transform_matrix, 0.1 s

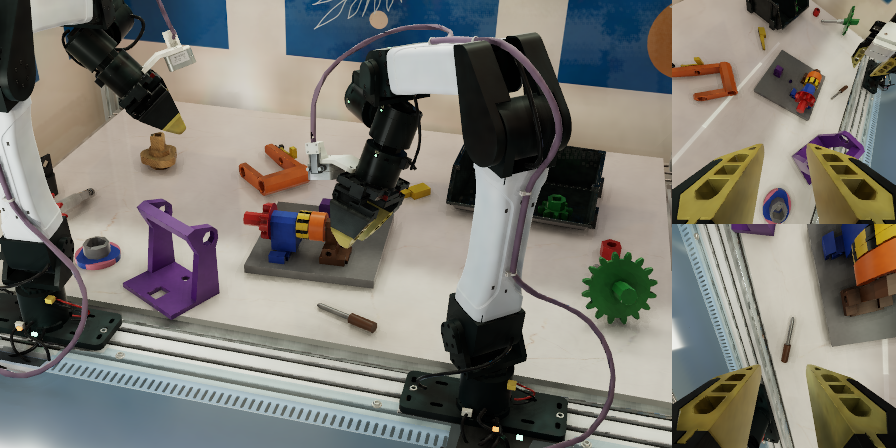R 155 -96 126, -22 27 -94, 94 -21 -28, 44. L 275 211 200, 15 -67 -72, -84 -48 27, 40. Camera -816 -344 756, 82 23 -52, 27 -96 0
right matrix: 0.274 0.936 -0.222 0.155 0.940 -0.212 0.269 -0.096 0.205 -0.283 -0.937 0.126; gripper: 0.044
left matrix: 0.526 -0.837 0.154 0.275 -0.565 -0.479 -0.672 0.211 0.636 0.267 -0.724 0.200; gripper: 0.040

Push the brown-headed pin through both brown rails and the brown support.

right matrix: 0.335 0.924 -0.185 0.142 0.939 -0.310 0.151 -0.112 0.082 -0.225 -0.971 0.101; gripper: 0.045
left matrix: 0.519 -0.791 0.324 0.277 -0.580 -0.604 -0.547 0.240 0.628 0.096 -0.772 0.210
